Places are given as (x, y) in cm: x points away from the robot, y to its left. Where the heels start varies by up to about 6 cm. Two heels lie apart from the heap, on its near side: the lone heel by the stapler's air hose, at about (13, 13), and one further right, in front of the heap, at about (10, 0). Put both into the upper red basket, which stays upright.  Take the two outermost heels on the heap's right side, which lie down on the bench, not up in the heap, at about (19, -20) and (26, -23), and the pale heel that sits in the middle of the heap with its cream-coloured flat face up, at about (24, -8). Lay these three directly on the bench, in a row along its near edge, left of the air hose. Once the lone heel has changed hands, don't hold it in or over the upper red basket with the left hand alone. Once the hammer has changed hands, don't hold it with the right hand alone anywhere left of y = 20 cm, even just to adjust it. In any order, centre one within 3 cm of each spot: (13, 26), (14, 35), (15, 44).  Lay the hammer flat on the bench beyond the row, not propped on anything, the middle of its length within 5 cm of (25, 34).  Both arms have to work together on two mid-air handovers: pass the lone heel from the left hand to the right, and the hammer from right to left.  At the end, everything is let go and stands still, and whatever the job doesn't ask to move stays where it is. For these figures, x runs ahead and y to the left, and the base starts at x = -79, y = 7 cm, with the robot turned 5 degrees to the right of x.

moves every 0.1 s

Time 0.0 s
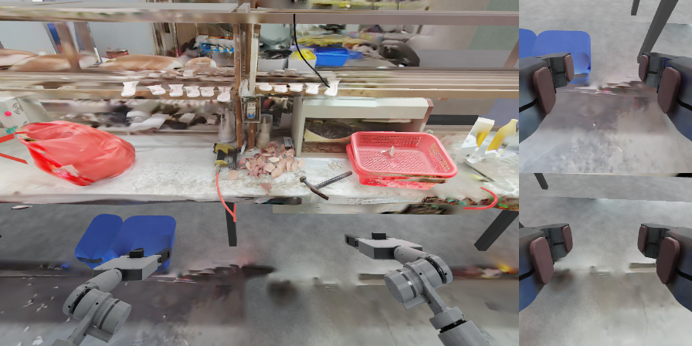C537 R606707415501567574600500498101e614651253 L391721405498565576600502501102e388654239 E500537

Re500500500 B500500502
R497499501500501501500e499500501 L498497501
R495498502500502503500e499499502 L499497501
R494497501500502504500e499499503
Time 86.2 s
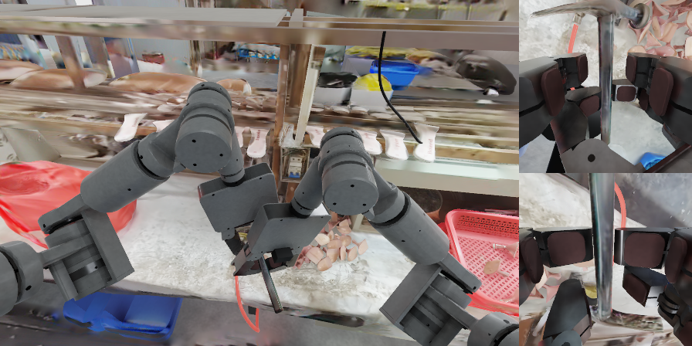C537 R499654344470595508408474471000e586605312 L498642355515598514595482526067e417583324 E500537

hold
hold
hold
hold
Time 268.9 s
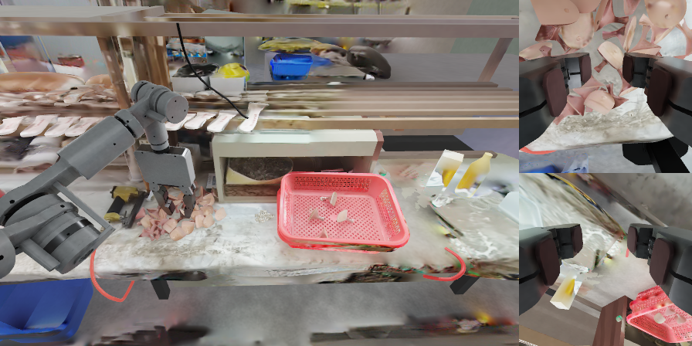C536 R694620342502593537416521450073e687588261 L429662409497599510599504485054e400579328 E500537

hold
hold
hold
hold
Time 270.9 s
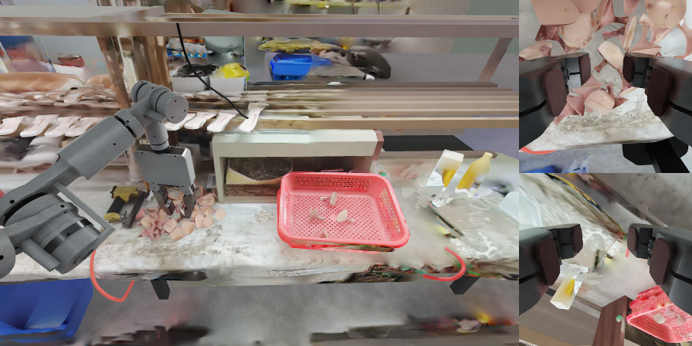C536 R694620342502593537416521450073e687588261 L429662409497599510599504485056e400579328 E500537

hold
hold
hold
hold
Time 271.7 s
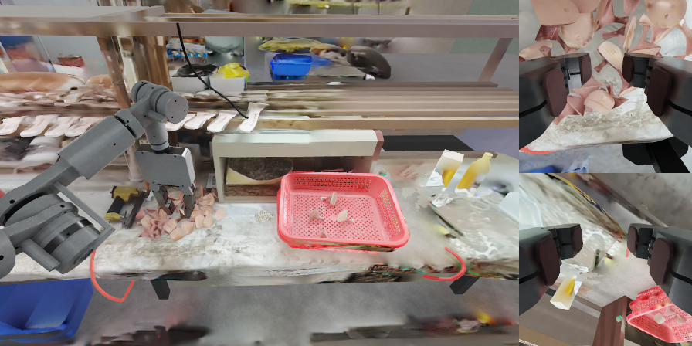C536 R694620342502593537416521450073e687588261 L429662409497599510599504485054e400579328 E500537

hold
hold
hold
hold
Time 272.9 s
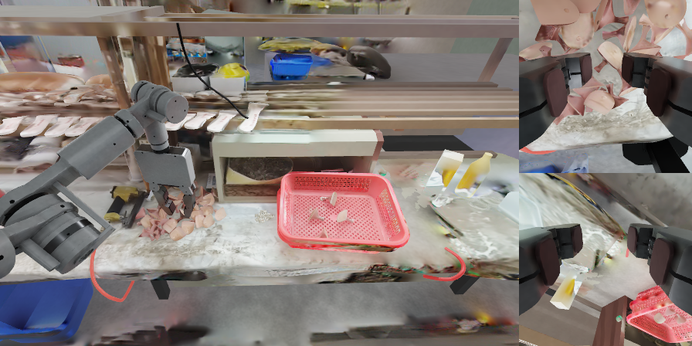C536 R694620342502593537416521450073e687588261 L429662409497599510599504485055e400579328 E500537

hold
hold
hold
hold
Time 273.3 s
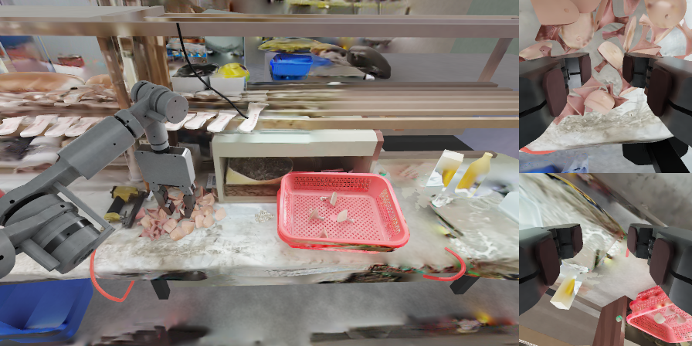C536 R694620342502593537416521450073e687588261 L429662409497599510599504485056e400579328 E500537

hold
hold
hold
hold
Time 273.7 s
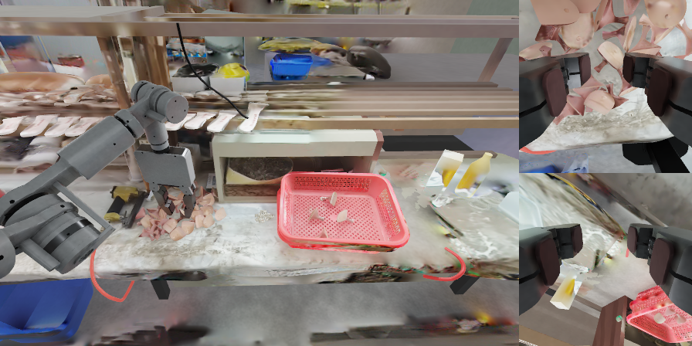C536 R694620342502593537416521450073e687588261 L429662409497599510599504485056e400579328 E500537

hold
hold
hold
hold
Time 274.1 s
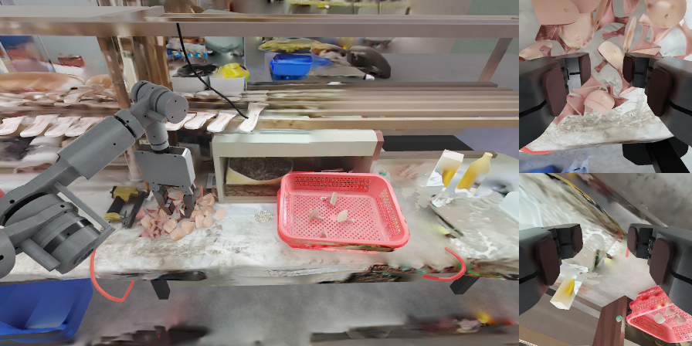C536 R694620342502593537416521450073e687588261 L429662409497599510599504485055e400579328 E500537

hold
hold
hold
hold
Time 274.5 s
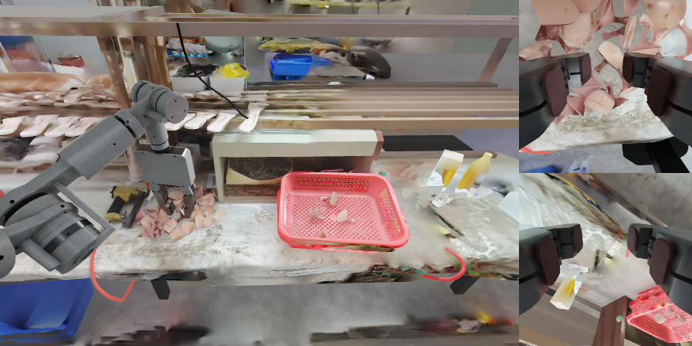C536 R694620342502593537416521450073e687588261 L429662409497599510599504485054e400579328 E500537

hold
hold
hold
hold
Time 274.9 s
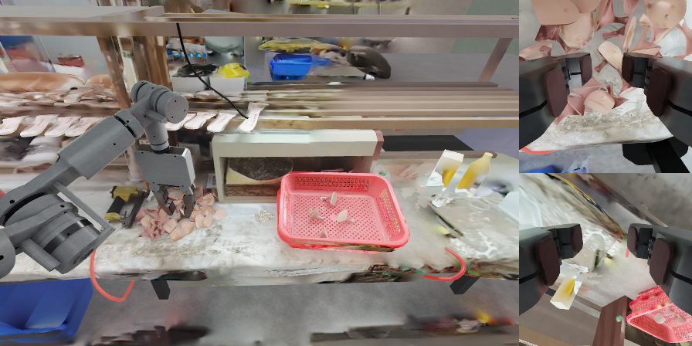C536 R694620342502593537416521450073e687588261 L429662409497599510599504485054e400579328 E500537

L500490499502500500500
L500481499504500500500
L501488500502493497486
L500498500498487494486
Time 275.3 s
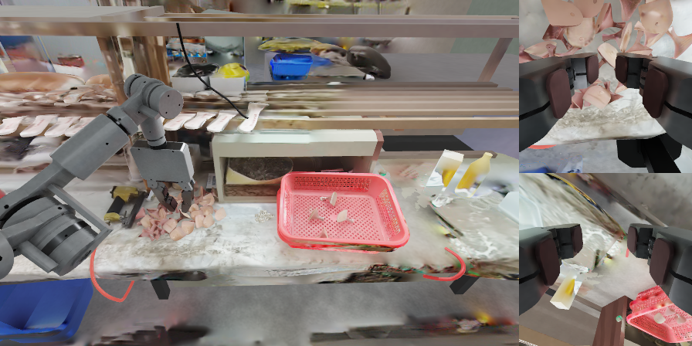C536 R694620342502593537416521450073e687588261 L430657409499599512600502492039e398581327 E500537

L499501500499486492505
L499499501502485492500
L499502500503485493491
L499503501503486493495
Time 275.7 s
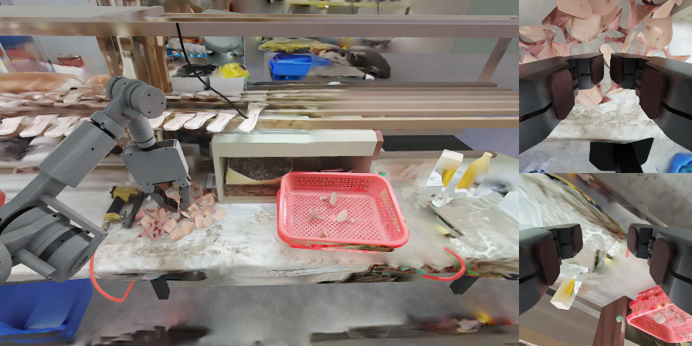C536 R694620342502593537416521450073e687588261 L429657409508599515598490514027e394586326 E500537

L499503501500486492508
L499503500497485492500
L499502501499487493500e501512495
L499502501501489494506
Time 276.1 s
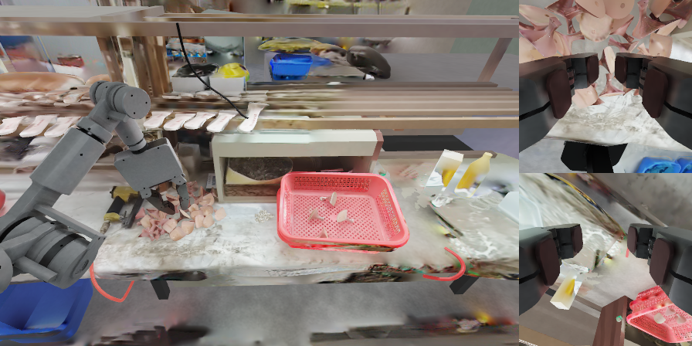C536 R694620342502593537416521450073e687588261 L428658410515598517592480534033e392592324 E500537

L501503500502491495500
L499503501502492495500
L499503501501492495505
L499503501500491495500
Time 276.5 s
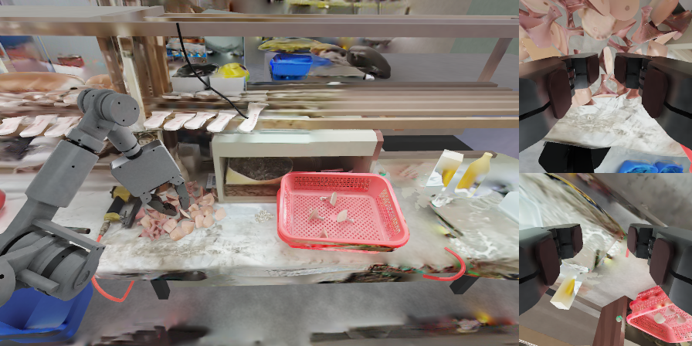C536 R694620342502593537416521450073e687588261 L429659410520596521585473545029e391599321 E500537

L500502500500493496500
L499502500501494497505
L499502501501494497500
L499503501500494496500
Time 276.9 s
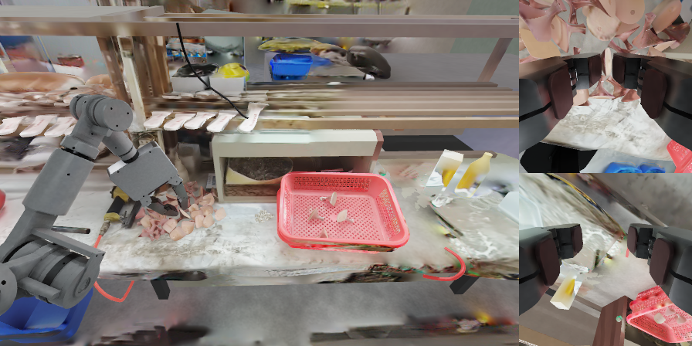C536 R694620342502593537416521450073e687588261 L429660410523595523579468553029e391603319 E500537

L499502501500493496500
L499502500500495497500
L500501500
hold
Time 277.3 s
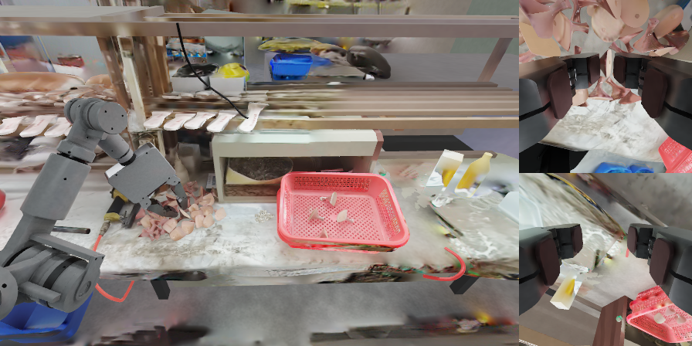C536 R694620342502593537416521450073e687588261 L428660411524594524575466557031e391605317 E500537

hold
hold
hold
L501500500500500500506
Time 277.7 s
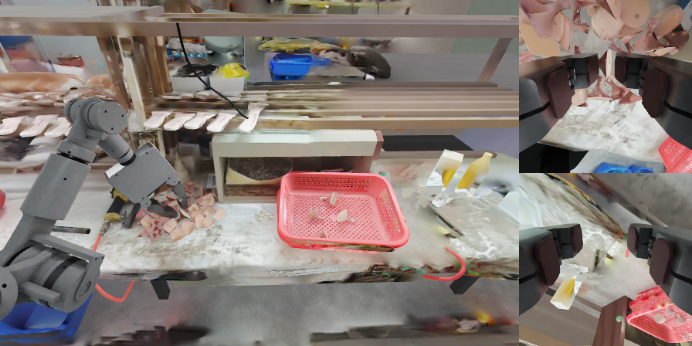C536 R694620342502593537416521450073e687588261 L428660411524594524574466557032e391605317 E500537

hold
hold
L500500500500500500506
hold
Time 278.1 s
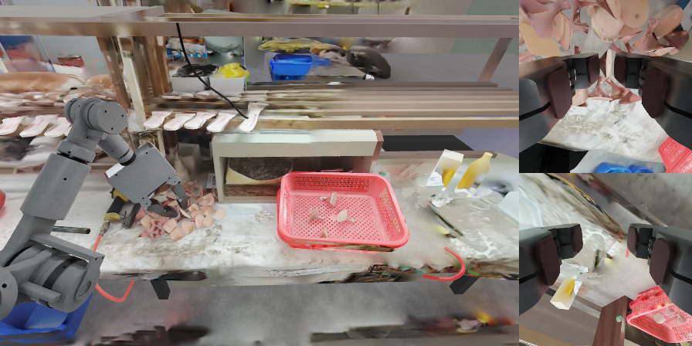C536 R694620342502593537416521450073e687588261 L428660411524594524574466557028e391605317 E500537

hold
L500500500500500500506
hold
hold
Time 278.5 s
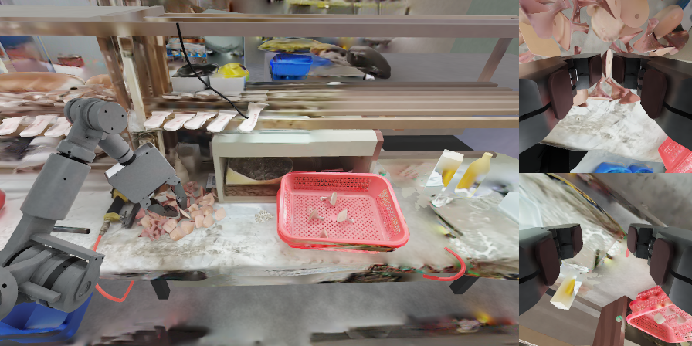C536 R694620342502593537416521450073e687588261 L428660411524594524574466557029e391605317 E500537

L500500500500500500505
hold
hold
hold
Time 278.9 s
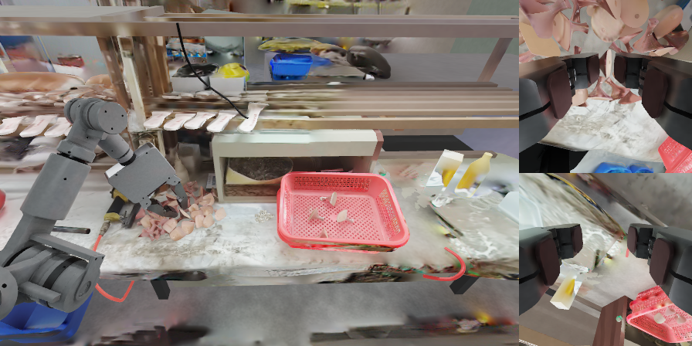C536 R694620342502593537416521450073e687588261 L428660411524594524574466557032e391605317 E500537

hold
hold
hold
L500500500500500500505
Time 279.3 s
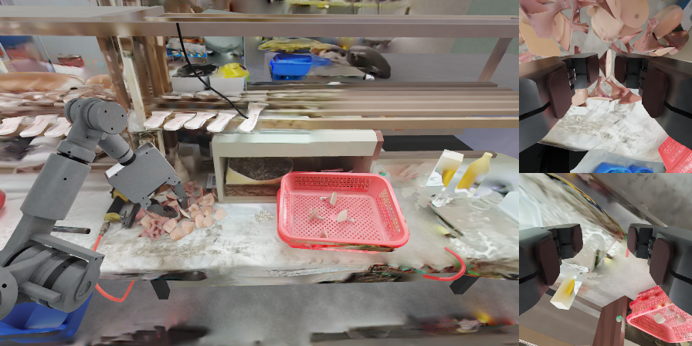C536 R694620342502593537416521450073e687588261 L428660411524594524574466557031e391605317 E500537

hold
hold
L500500500500500500506
hold
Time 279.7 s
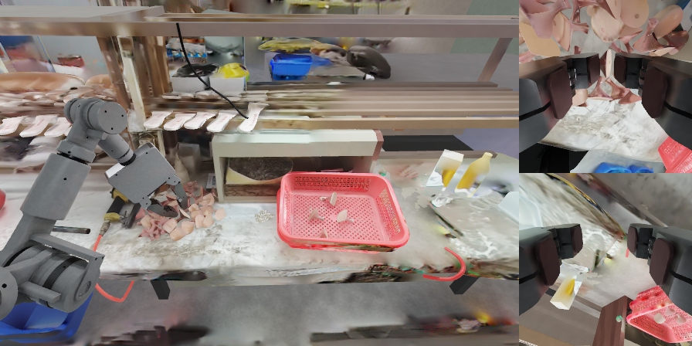C536 R694620342502593537416521450073e687588261 L428660411524594524574466557028e391605317 E500537

hold
L500500500500500500506
hold
hold
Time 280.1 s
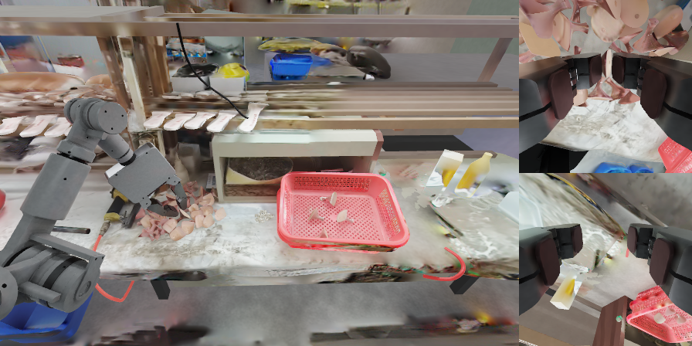C536 R694620342502593537416521450073e687588261 L428660411524594525574466557029e391605317 E500537

L500500500500500500506
hold
hold
L500500500500500500505
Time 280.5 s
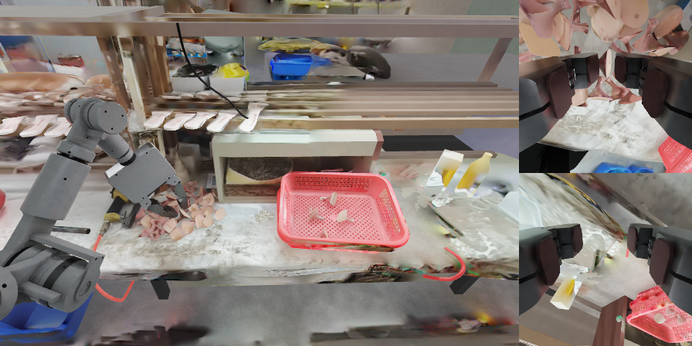C536 R694620342502593537416521450073e687588261 L428660411524594525574466557033e391605317 E500537

hold
hold
hold
hold
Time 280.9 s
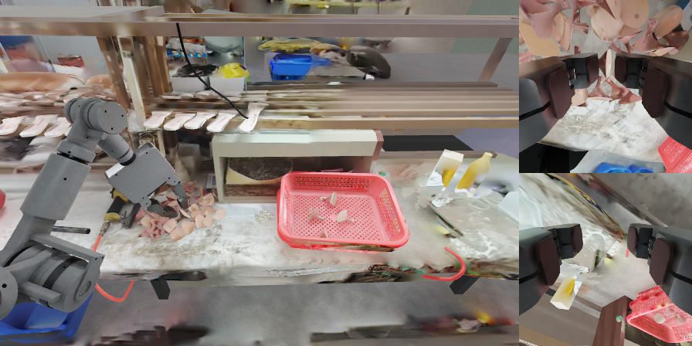C536 R694620342502593537416521450073e687588261 L428660411524594525574466557030e391605317 E500537

hold
hold
L500500500500500500505
hold
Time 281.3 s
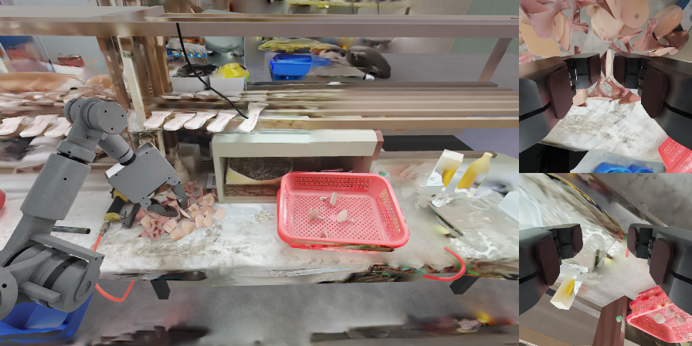C536 R694620342502593537416521450073e687588261 L428660411524594525574466557027e391605317 E500537

hold
L500500500500500500506
hold
hold
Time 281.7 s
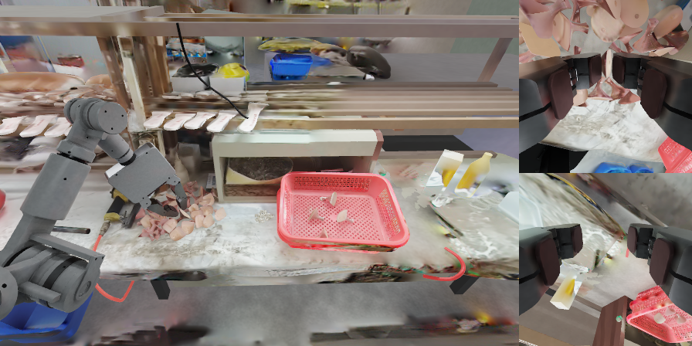C536 R694620342502593537416521450073e687588261 L428660411524594525574466557029e391605317 E500537

L500500500500500500506
hold
hold
L500500500500500500507
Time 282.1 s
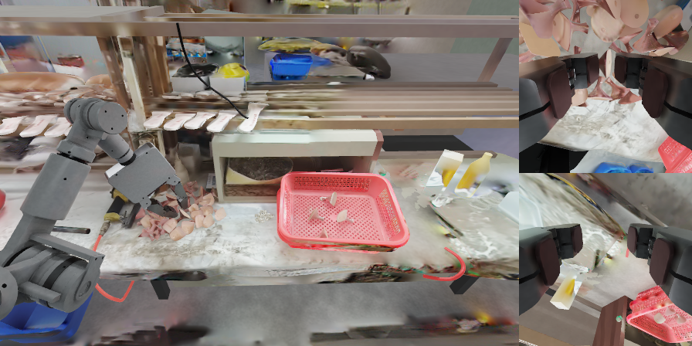C536 R694620342502593537416521450073e687588261 L428660411524594525574466557032e391605317 E500537

hold
hold
L500500500500500500505
hold
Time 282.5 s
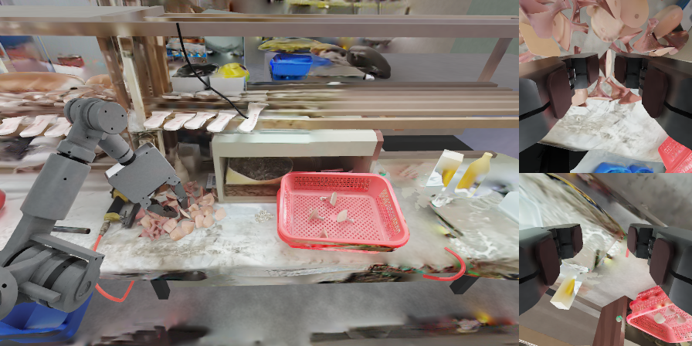C536 R694620342502593537416521450073e687588261 L428660411524594525574466557029e391605317 E500537

hold
hold
hold
hold
